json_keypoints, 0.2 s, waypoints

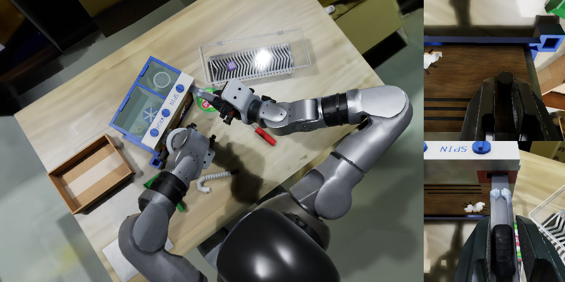R 282 -177 148, 85 19 -49, 23 -97 1, 21. L 304 -36 93, 43 9 -90, -21 98 0, 12. Camera 149 -13 835, 10 -12 -99, -76 -65 0
{"right": {"points": [179.8, -200.5, 207.0, 277.3, -157.3, 148.2, 286.5, -197.1, 148.5]}, "left": {"points": [252.9, -47.3, 201.0, 300.6, -20.6, 92.9, 307.3, -51.7, 92.9]}}

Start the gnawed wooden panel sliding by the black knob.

{"right": {"points": [179.8, -200.5, 206.9, 279.6, -167.5, 148.3, 284.1, -186.9, 148.4]}, "left": {"points": [252.9, -47.3, 201.0, 300.9, -22.3, 92.9, 307.0, -50.0, 92.9]}}
